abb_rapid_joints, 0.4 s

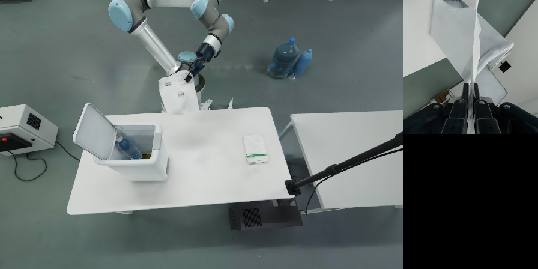R joints 188 -56 -117 -138 33 1, 332 182 391, 87 -23 -43, 47 62 63, 7. Camera 851 481 959, -44 -19 -88, -41 91 1
MoveAbsJ [188.1,-55.9,-117.4,-137.8,33.0,0.8], vmax, fine, tool0;
g_MoveTo 7.1;

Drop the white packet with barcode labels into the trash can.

MoveAbsJ [171.9,-57.9,-107.2,-120.5,28.8,-35.7], vmax, fine, tool0;
g_MoveTo 0.0;
